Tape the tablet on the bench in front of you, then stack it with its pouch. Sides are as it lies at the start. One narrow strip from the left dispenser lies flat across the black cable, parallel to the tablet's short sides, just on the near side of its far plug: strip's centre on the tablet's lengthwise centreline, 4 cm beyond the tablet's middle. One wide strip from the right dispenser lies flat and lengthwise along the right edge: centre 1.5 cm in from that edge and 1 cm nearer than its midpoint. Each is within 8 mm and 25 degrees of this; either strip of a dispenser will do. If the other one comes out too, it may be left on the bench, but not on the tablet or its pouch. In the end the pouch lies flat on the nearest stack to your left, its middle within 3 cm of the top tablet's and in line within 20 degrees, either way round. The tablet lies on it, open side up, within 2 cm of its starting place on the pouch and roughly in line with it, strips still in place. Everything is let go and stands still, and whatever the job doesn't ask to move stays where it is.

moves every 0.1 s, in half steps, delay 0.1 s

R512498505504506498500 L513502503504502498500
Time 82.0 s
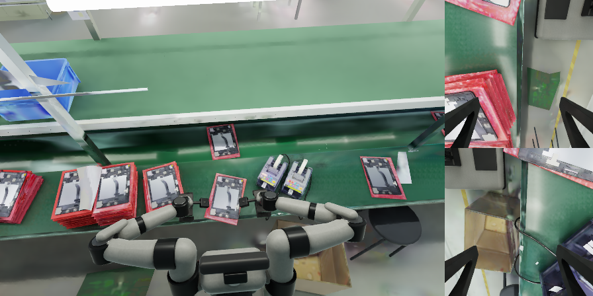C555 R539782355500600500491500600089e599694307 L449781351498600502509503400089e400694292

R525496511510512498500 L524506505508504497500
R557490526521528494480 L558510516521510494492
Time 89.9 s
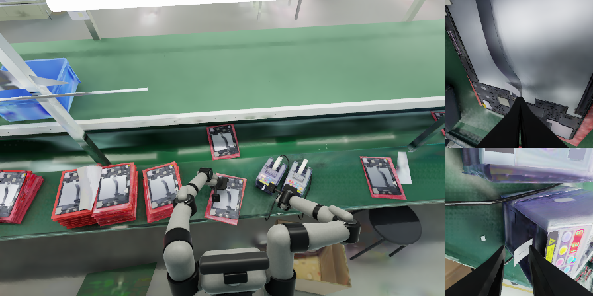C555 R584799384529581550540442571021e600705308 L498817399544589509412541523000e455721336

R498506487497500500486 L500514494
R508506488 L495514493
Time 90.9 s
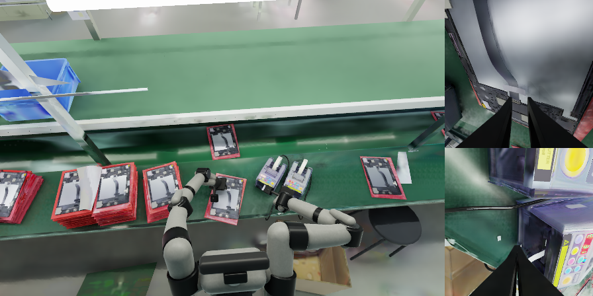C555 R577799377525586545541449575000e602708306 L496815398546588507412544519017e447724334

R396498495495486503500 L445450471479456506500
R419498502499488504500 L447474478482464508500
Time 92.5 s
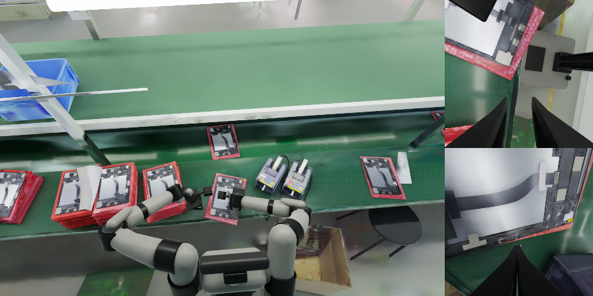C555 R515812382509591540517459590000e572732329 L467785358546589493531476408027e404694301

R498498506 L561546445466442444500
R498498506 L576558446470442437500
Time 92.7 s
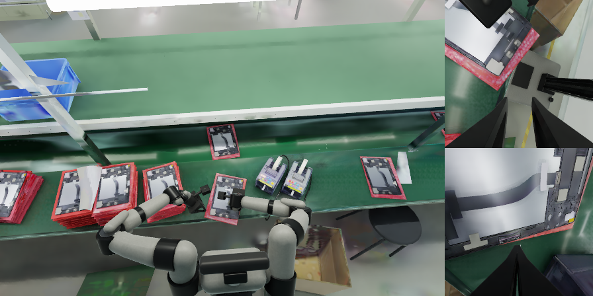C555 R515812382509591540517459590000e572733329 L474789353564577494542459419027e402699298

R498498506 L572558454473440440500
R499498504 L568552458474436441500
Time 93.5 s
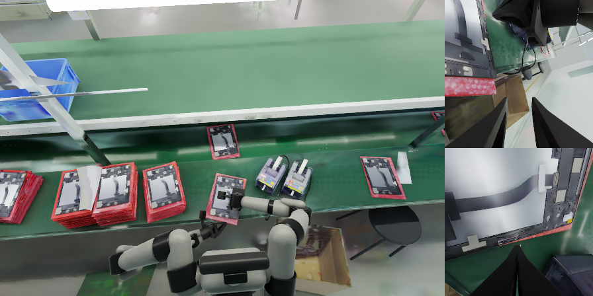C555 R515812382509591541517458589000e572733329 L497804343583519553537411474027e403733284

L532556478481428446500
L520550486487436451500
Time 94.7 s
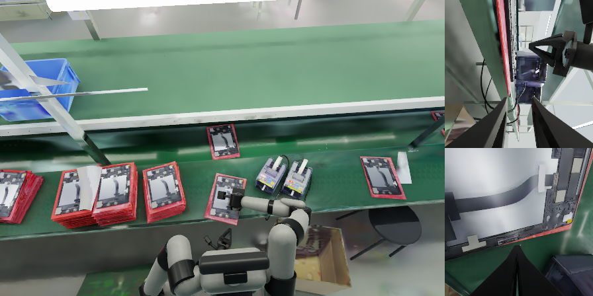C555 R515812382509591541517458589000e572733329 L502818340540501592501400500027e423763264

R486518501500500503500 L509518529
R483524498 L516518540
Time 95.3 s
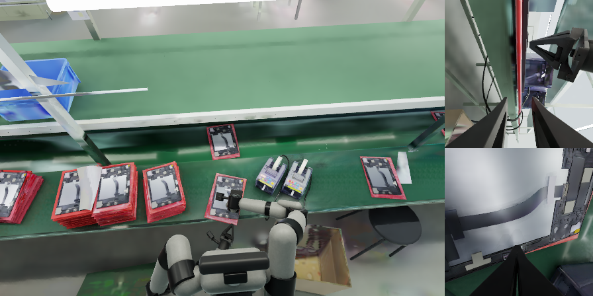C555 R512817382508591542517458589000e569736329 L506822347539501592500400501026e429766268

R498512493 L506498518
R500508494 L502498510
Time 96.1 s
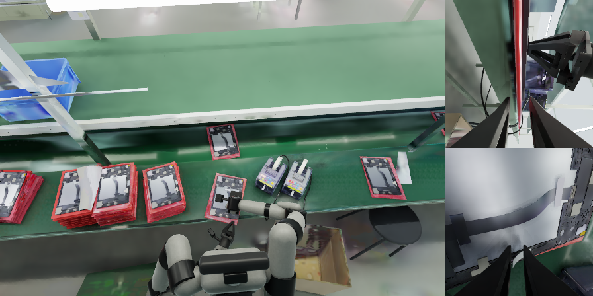C555 R510818381506590543517457589016e569738328 L507822351539501592500400501022e430767269

R503490484498500499505
R504482483
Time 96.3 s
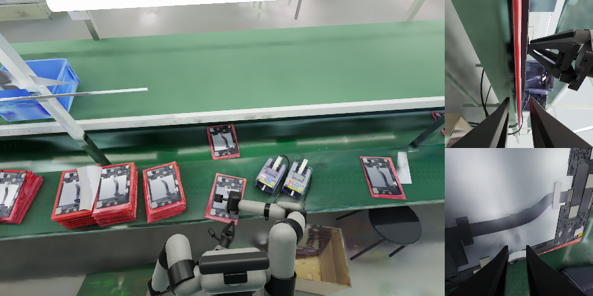C555 R510817381506590543517457589020e569738328 L507822351539501592500400501022e430767269

R505462476493502499500
R506446471487500500500
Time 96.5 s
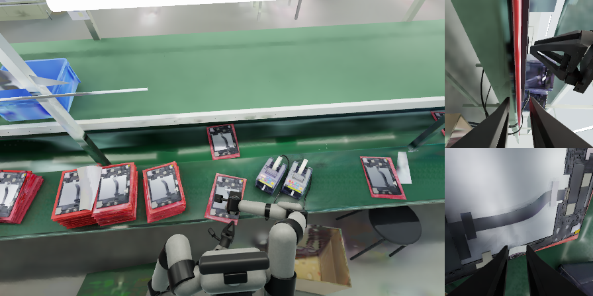C555 R510815379506590542517457589021e570737328 L507822351539501592500400501022e430767269

R517418475476498503510
R526392485468498504510
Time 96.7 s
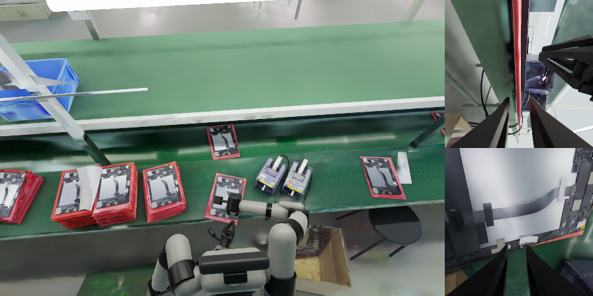C555 R510809373504594533516467593024e573731329 L507822351539501592500400501022e430767269

R536374495465498501514
R535370496466498502509
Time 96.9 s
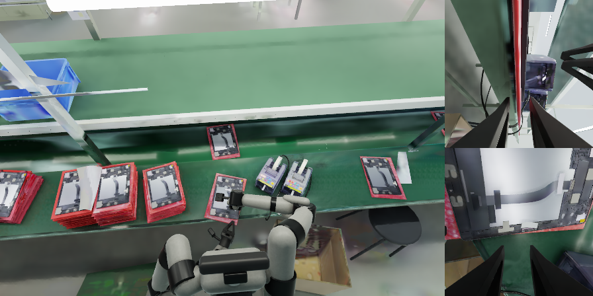C555 R513797372503598520515480597032e576719331 L507822351539501592500400501022e430767269

R529386494469498502511
R522402493473498503507e506370490
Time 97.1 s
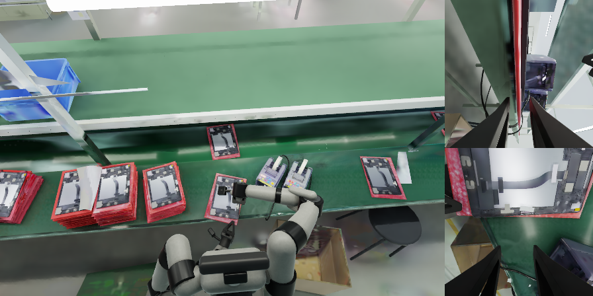C555 R515788372502599512515488598038e577709332 L507822351539501592500400501022e430767269

R515436492480498501506e499406489
R517456499489500501500
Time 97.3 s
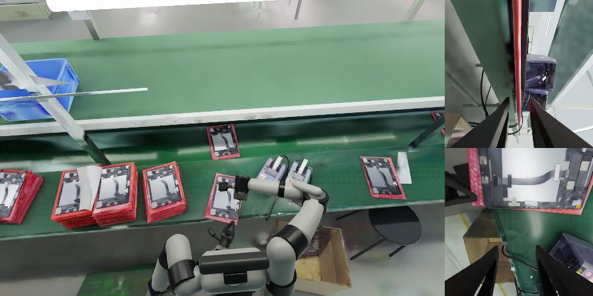C555 R516779371500600504514496599042e578698331 L507822351539501592500400501022e430767269

R510478501
R507496495
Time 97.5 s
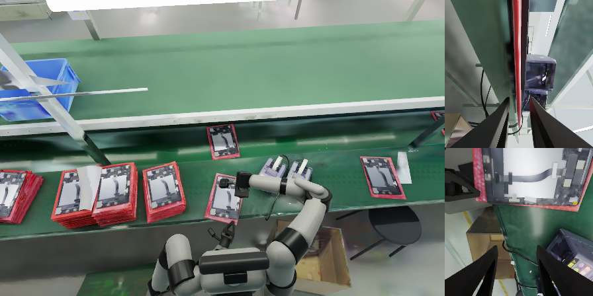C555 R517775372500600502513498599044e577692330 L507822351539501592500400501022e430767269

R504502493
R502502494
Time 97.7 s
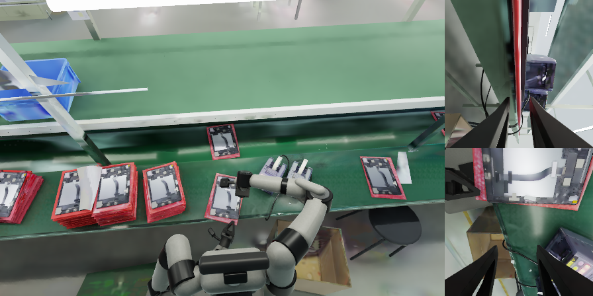C555 R517775372500600502514498599044e578692330 L507822351539501592500400501022e430767269

R502502494
R502500494
R501500496
R503500497
R501502496
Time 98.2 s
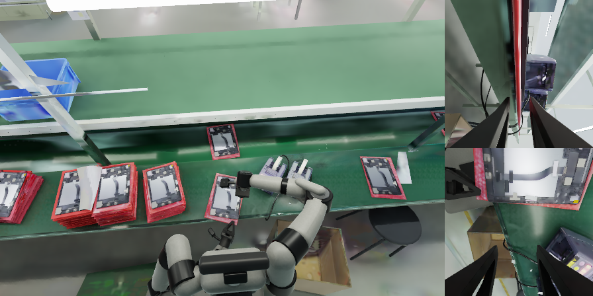C555 R517775372500600501514499599044e578692330 L507822351539501592500400501022e430767269

hold
hold
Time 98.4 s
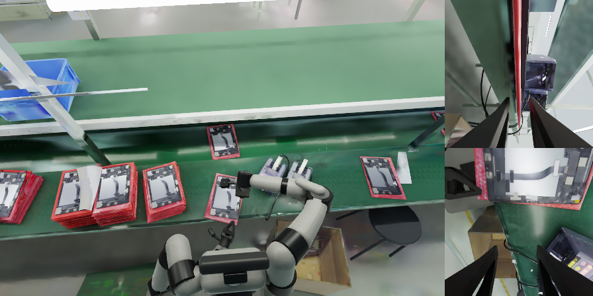C555 R517775371500600501514499599044e578692330 L507822351539501592500400501022e430767269

hold
L502502504500504500487
L505502507500508500487
L500502506502506501484
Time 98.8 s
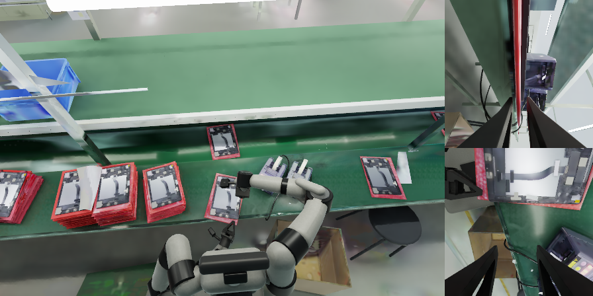C555 R517775371500600501514499599044e578692330 L508822351541501591500400501011e430767270

L497500503502502501492
hold
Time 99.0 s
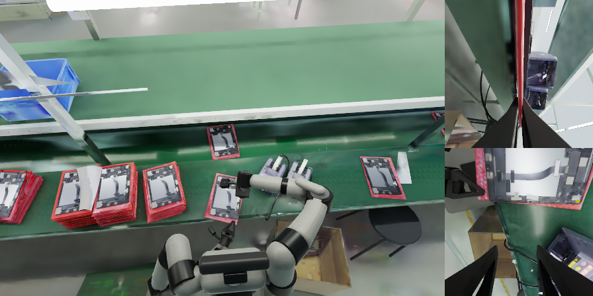C555 R517775371500600501514499599044e578692330 L508822352542501591500400501003e429767271

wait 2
L497490500
L499480502
L499456507
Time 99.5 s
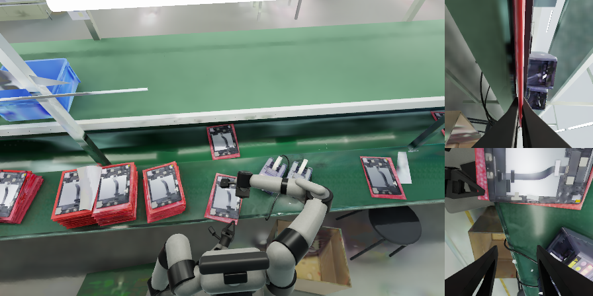C555 R517775371500600501514500599044e578692330 L508821352542502591500400502003e429766271

L499438510
L500420516
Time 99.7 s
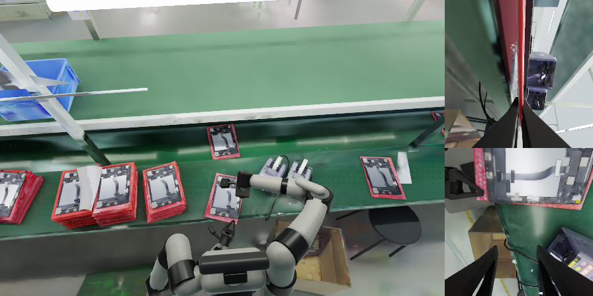C555 R517775371500600501514500599044e578692330 L508818352542503590500400504002e427765271

L497412519
L497402519
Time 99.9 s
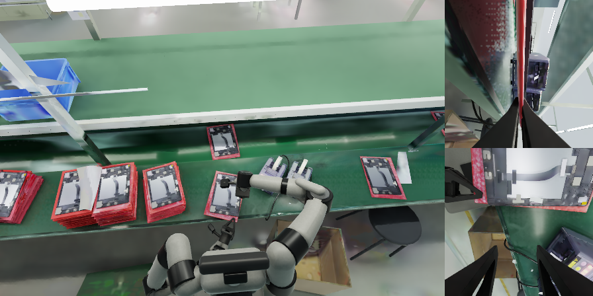C555 R517775371500600501514500599044e578692330 L508811353542503591500400504002e424763272

L494400519504498501498
L476414524504490501498
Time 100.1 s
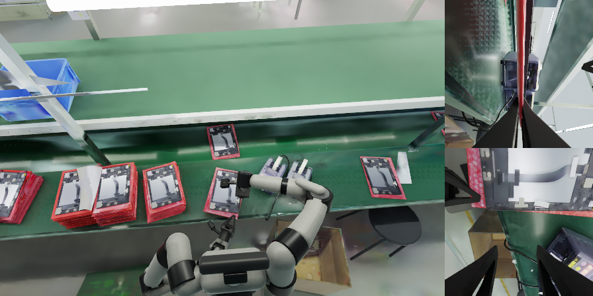C555 R517775371500600501514500599044e578692330 L508801355542504591500400504002e421760274

L458430527506484500498
L428456531504474501498
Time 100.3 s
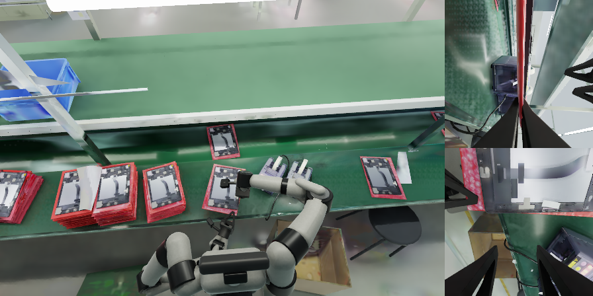C555 R517775371500600501514500599044e578692330 L505795357539503592500400503002e419759274

L410472533504466501498
L395480539504460501498
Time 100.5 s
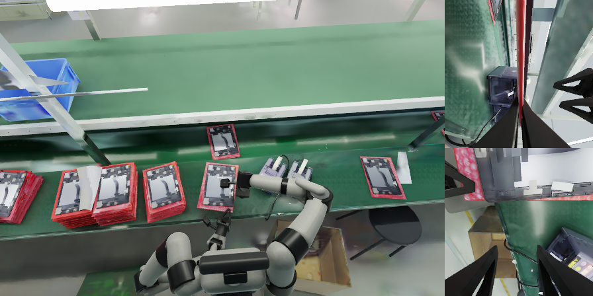C555 R517775371500600501514500599044e578692330 L495792361526503596500400503002e417757273

L397480533503460500498
L397482533506462500498
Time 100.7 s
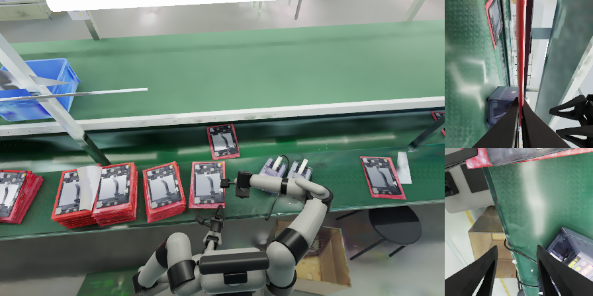C555 R517775371500600501514500599044e578692330 L488791364516503599500400503002e417757272

L396486532504462501498
L393492529504464501498
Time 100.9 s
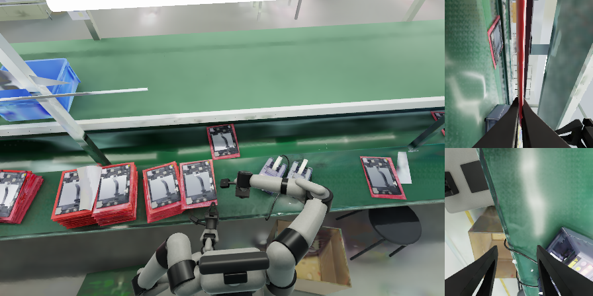C555 R517775371500600501514500599044e578692330 L477790368503503600500400503002e417758271

L394494527503468500498
L393496529506470502498
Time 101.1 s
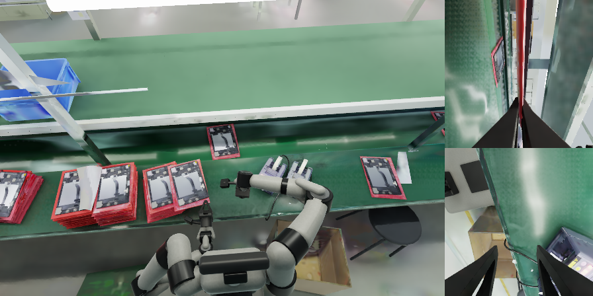C555 R517775371500600501514500599044e578692330 L464791371488504599499400504002e416758270

L394498527506470502498e504510480
L409500522504474501498e511516478
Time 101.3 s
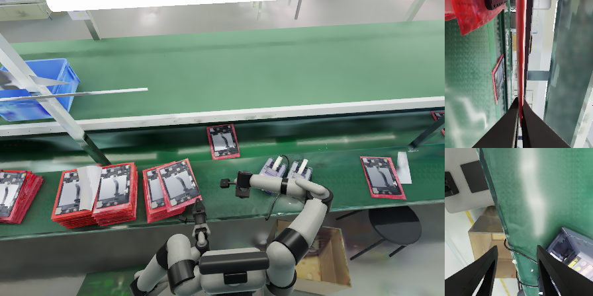C555 R517775371500600501514500599044e578692330 L456791374481503598499400503002e416758269

L425504517503478500498
L454506508501486498498
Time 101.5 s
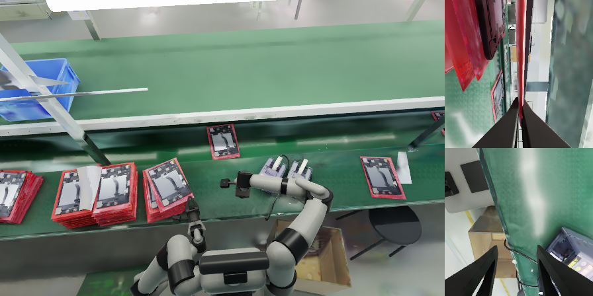C555 R517775371500600501514500599044e578692330 L445792376470503595499400503002e417760267

L468500507504492501498
L485492505504496501498
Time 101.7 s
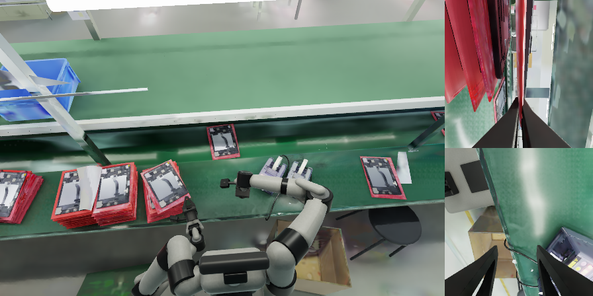C555 R517775371500600501514500599044e578692330 L442794376468504595499400504002e417760267

L492488503e509508489
L499488502e509508489
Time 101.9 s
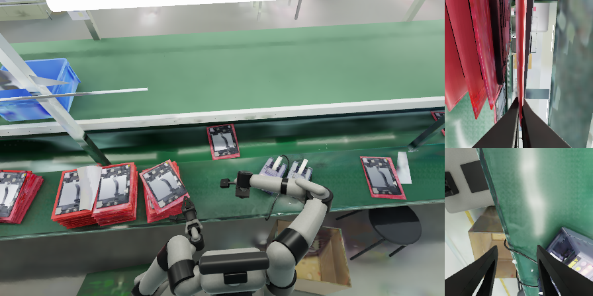C555 R517775371500600501514500599044e578692330 L441794377467504594499400504002e418760266

L499488502
L500490500
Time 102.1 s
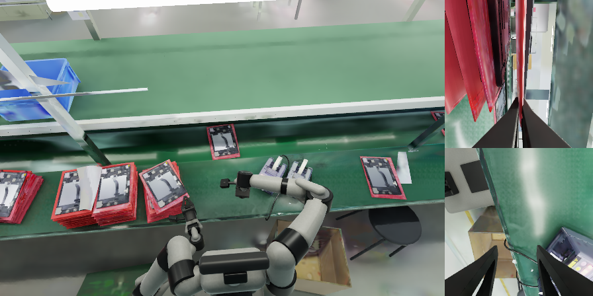C555 R517775371500600501514500599044e578692330 L441794377467504594499400503002e418761265

L500488500
L500490500
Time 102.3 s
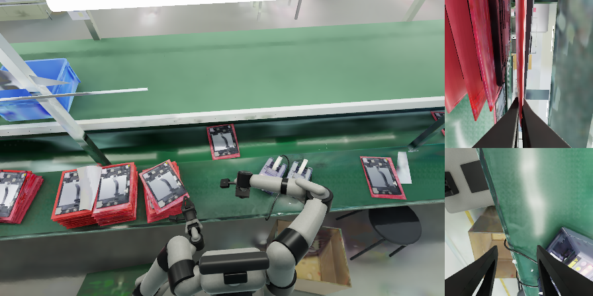C555 R517775371500600501514500599044e578692330 L441793377467503594499400503002e418761265

L499492502
L499496502
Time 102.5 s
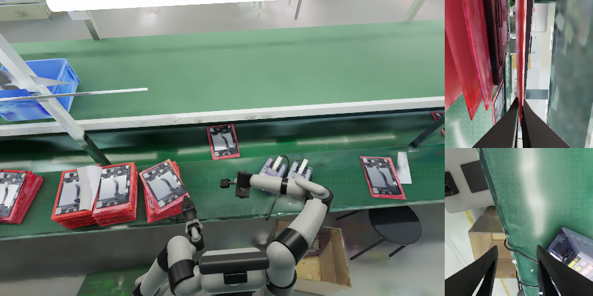C555 R517775371500600501514500599044e578692330 L441793377467503594499400502002e418761265

L499496502
hold
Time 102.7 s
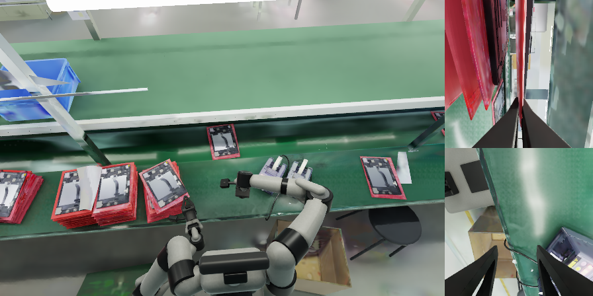C555 R517775371500600501514500599044e578692330 L441793377467502594499400502002e419761265

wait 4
L500508500
L501516498
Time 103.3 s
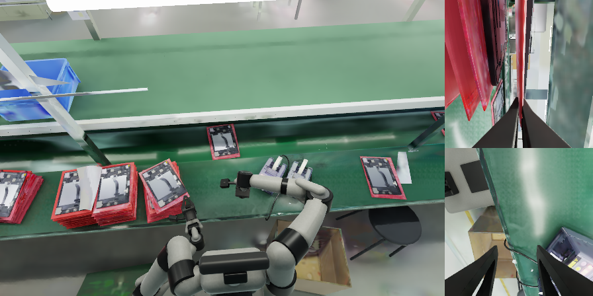C555 R517775371500600501514500599044e578692330 L441792377467502594499400501002e419761265

L501530496
L504536495
